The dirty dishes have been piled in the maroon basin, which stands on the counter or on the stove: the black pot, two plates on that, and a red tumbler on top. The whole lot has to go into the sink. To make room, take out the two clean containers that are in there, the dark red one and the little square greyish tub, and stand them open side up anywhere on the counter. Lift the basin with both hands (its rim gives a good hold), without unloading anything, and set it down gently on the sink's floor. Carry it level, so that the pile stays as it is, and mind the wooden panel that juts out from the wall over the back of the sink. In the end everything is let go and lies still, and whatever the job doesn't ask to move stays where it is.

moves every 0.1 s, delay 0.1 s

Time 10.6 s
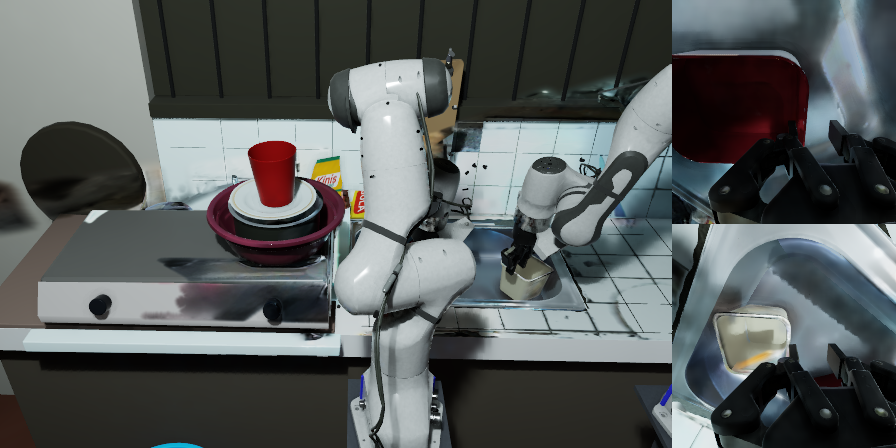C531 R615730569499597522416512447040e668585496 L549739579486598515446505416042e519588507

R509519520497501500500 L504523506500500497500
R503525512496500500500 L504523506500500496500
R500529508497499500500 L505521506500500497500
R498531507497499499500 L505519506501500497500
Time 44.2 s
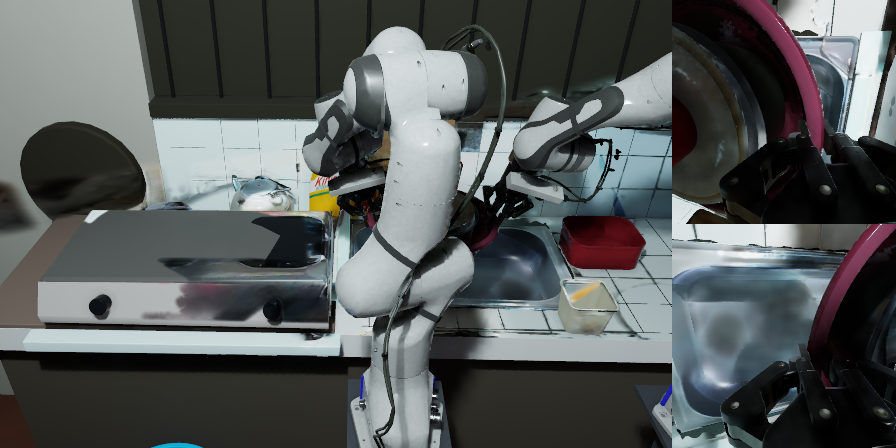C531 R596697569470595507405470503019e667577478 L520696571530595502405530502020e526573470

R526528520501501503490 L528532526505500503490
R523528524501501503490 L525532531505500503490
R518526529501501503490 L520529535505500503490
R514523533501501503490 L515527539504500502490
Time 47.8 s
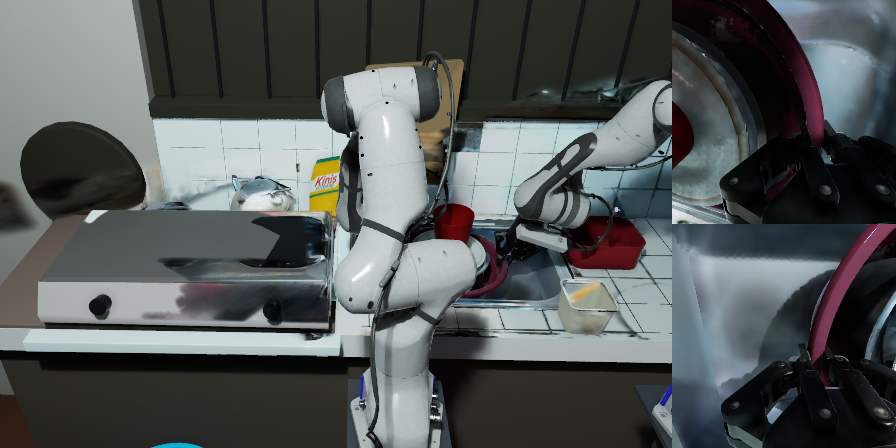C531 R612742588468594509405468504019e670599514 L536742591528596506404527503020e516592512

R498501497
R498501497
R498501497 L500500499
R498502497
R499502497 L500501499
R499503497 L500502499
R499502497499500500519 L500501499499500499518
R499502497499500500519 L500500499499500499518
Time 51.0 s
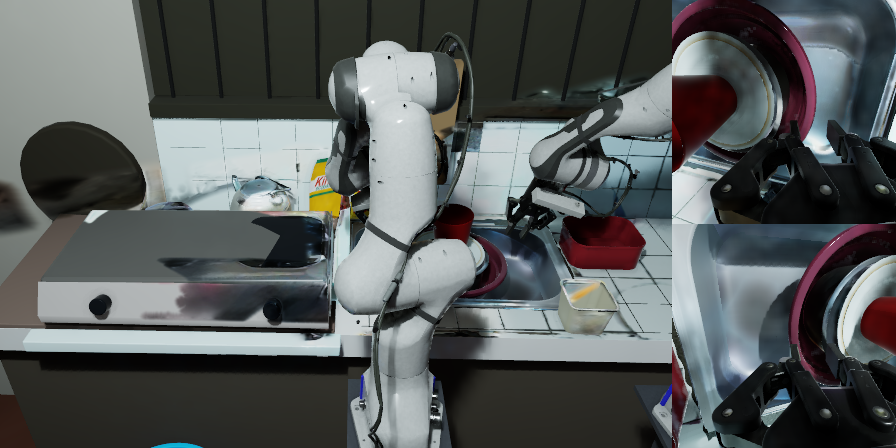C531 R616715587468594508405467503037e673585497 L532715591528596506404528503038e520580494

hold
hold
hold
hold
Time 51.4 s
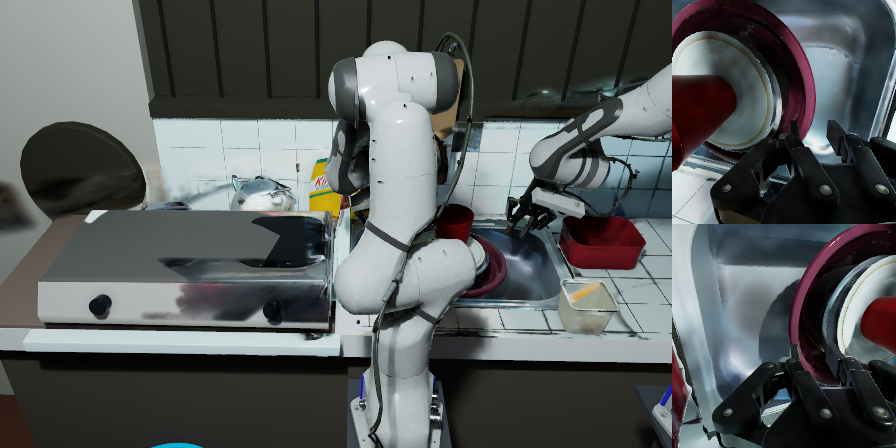C531 R616715587468594508405467503037e673584497 L531715591528596506404528503038e520580494

hold
hold
hold
hold
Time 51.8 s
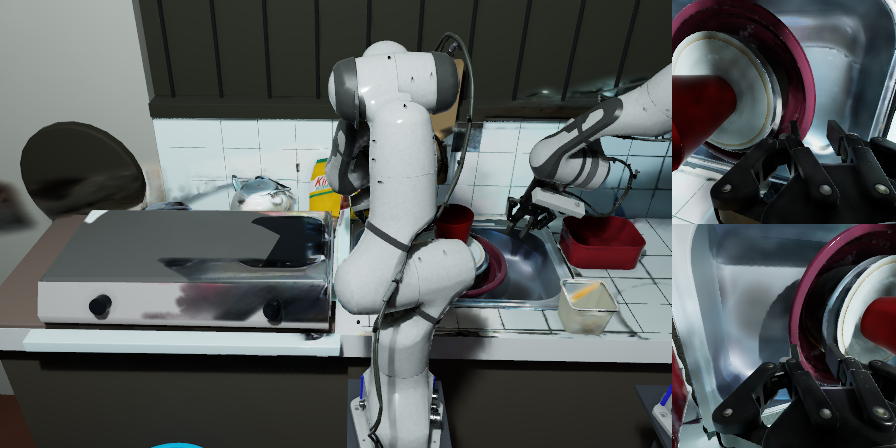C531 R616715587468594508405467503037e673584497 L531715591528596506404528503038e520580494

hold
hold
hold
hold
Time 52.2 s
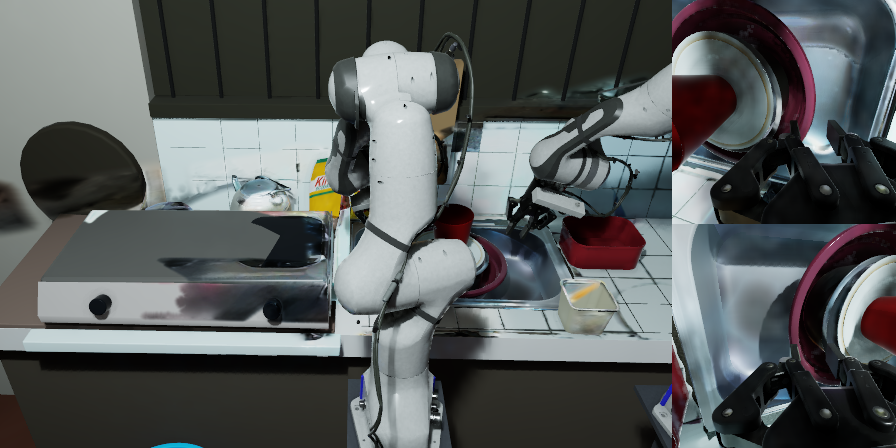C531 R617715587468594508405468503037e673584497 L531715591528596506404528503038e520580494

hold
hold
hold
hold
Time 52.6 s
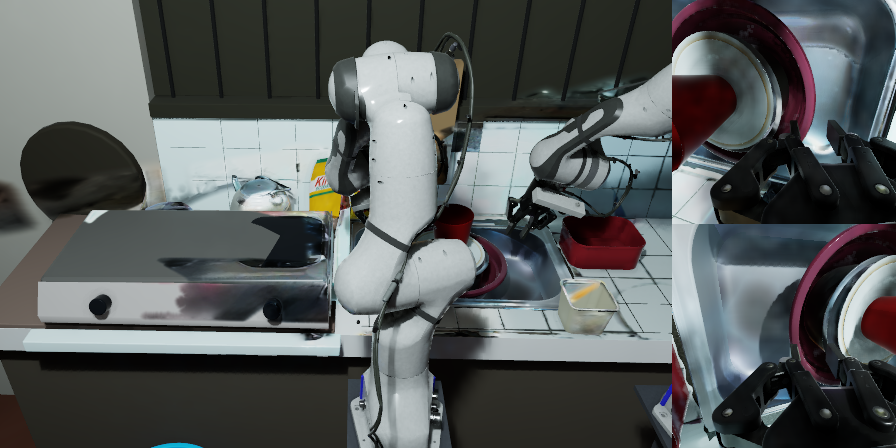C531 R617716587468594508405468503037e673584497 L531715591528596506404528503038e520580494

done
